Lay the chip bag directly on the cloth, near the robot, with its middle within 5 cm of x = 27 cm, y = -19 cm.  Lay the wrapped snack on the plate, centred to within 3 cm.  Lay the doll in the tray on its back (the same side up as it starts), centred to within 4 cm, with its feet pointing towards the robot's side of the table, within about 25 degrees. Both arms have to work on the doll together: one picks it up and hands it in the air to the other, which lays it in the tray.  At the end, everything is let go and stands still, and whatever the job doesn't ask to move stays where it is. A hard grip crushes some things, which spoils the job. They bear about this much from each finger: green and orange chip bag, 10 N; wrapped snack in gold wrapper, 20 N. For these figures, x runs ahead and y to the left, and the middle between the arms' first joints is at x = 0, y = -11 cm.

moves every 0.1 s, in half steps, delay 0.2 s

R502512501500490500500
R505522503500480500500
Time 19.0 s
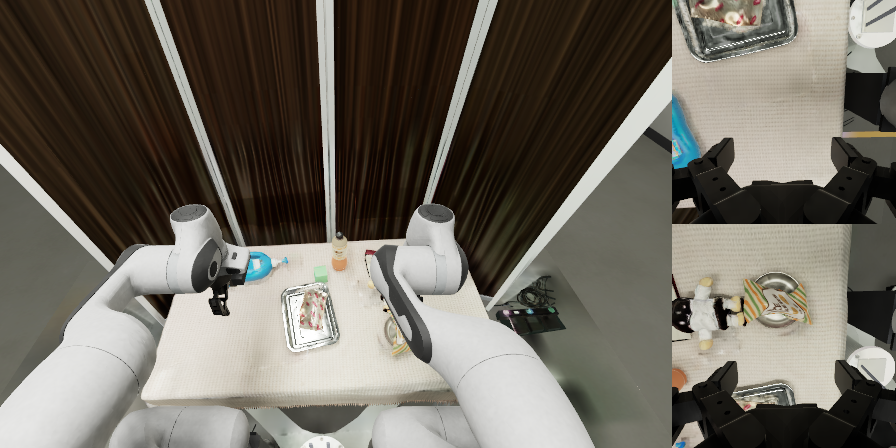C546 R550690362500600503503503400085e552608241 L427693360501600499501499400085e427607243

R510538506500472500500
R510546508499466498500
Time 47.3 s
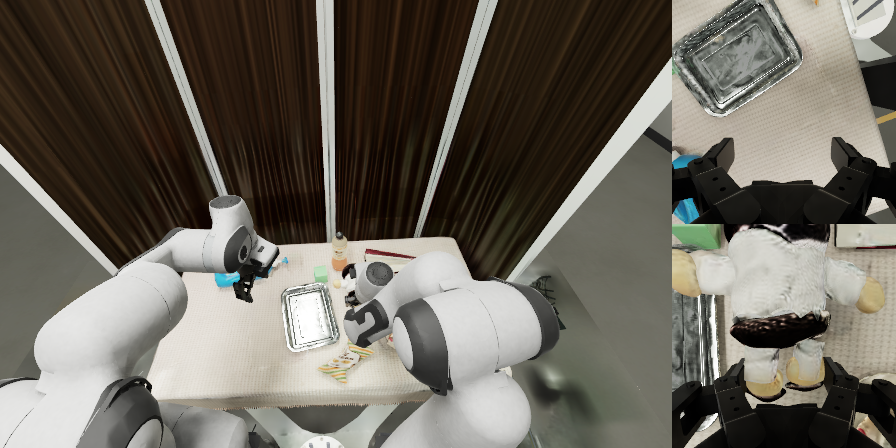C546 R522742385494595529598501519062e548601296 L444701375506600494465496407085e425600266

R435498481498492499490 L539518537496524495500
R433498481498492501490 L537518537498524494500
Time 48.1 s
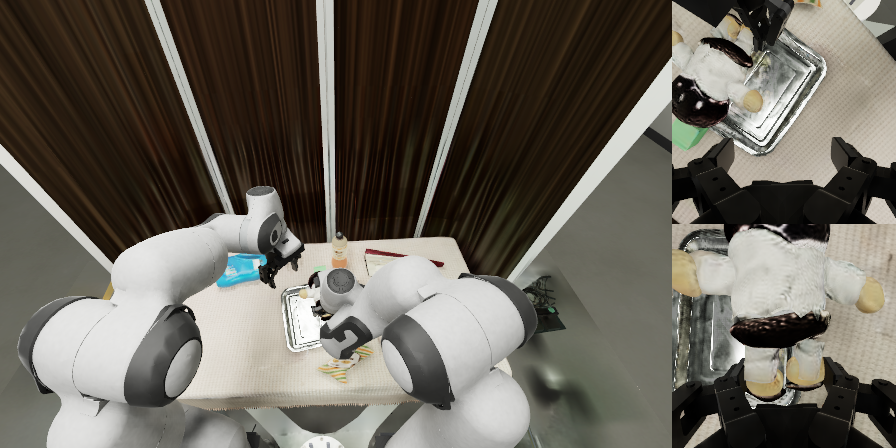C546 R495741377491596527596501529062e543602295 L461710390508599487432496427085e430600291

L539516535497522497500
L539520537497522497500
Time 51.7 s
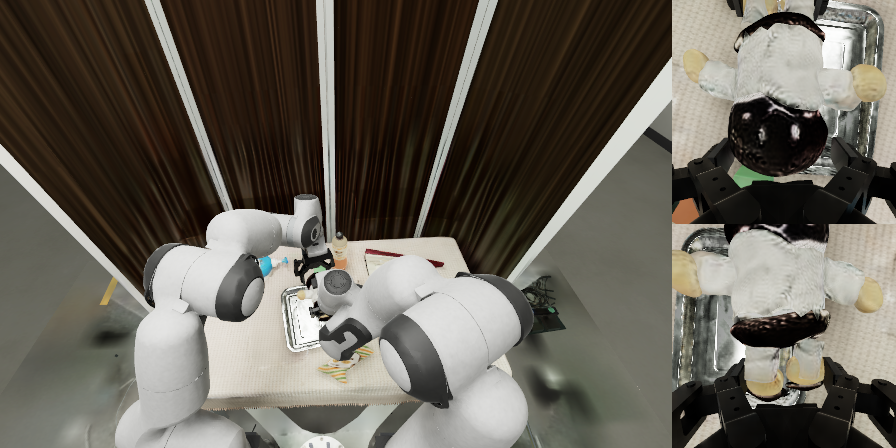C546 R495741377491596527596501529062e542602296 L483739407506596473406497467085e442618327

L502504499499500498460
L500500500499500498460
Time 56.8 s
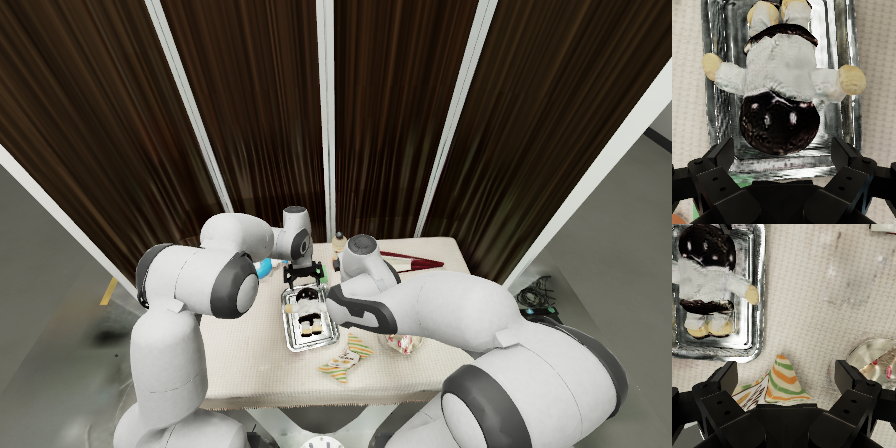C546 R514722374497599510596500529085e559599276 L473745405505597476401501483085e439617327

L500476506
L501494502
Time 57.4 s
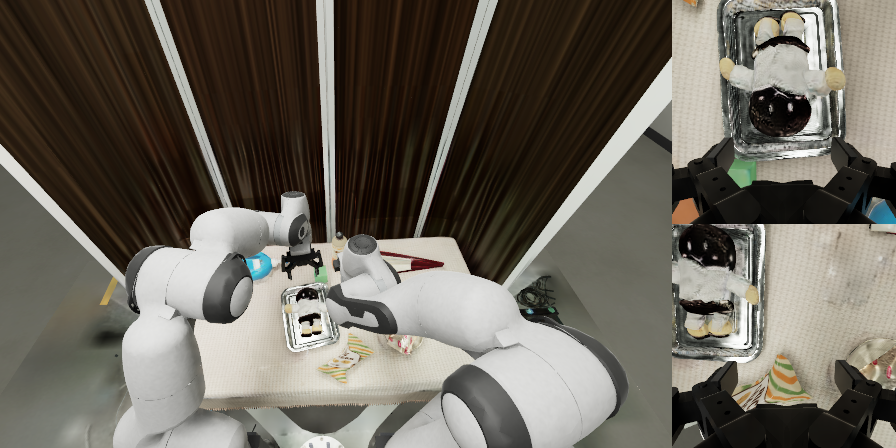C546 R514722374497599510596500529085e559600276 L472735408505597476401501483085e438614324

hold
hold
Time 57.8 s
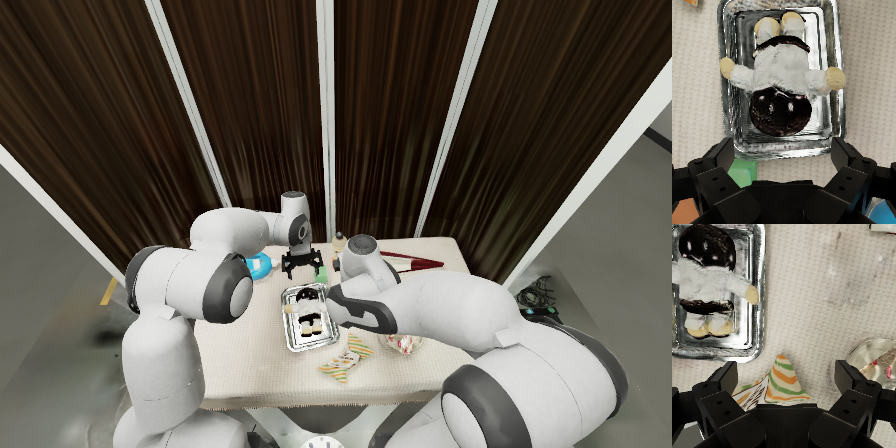C546 R514722374497599510596500529085e559600276 L472735408505597476401501483085e438614324

hold
hold
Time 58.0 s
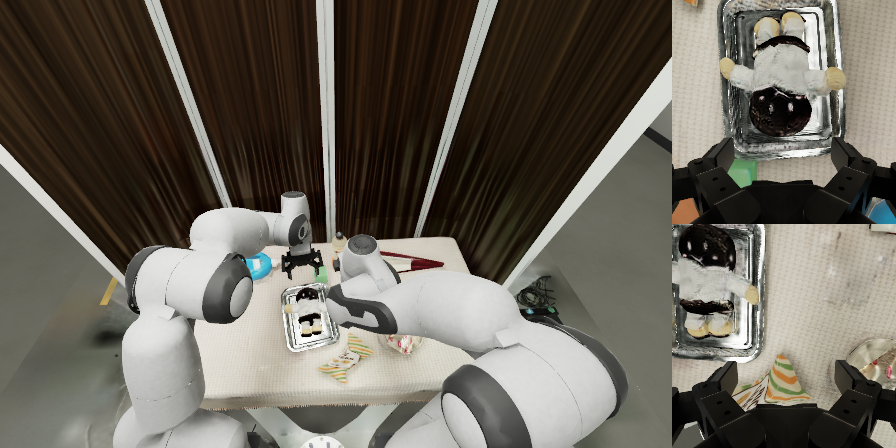C546 R514722374497599510596500529085e559600276 L472735408505597476401501483085e438614324

hold
hold
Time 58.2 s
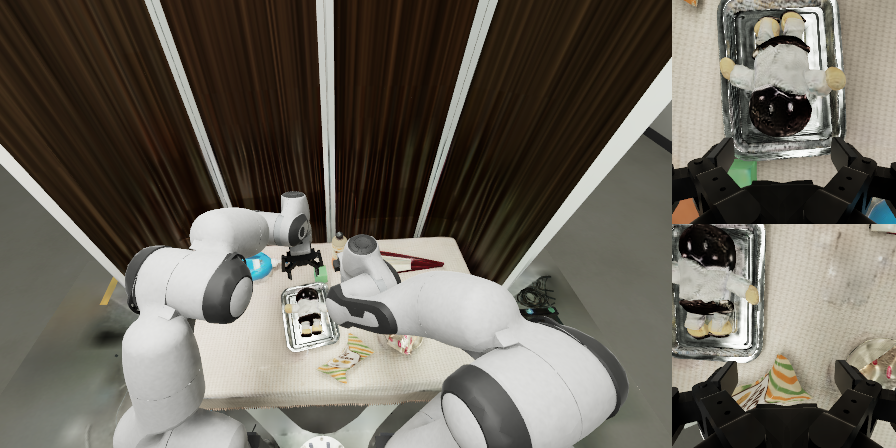C546 R514722374497599510596500529085e559600276 L472735408505597476401501483085e438614324

hold
hold
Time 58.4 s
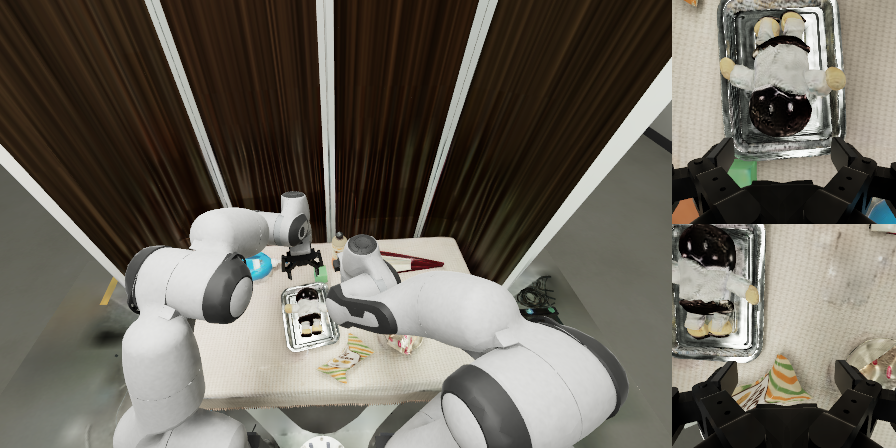C546 R514722374497599510596500529085e559600276 L472735408505597476401501483085e438614324

hold
hold
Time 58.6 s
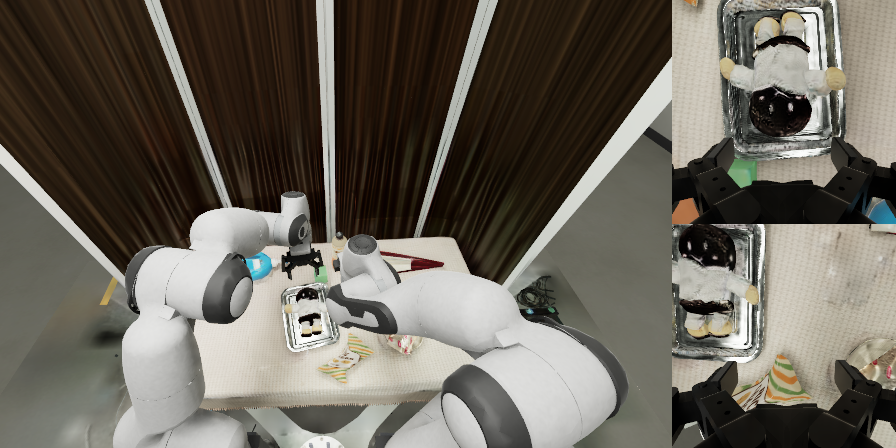C546 R514722374497599510596500529085e559600276 L472735408505597476401501483085e438614324

done
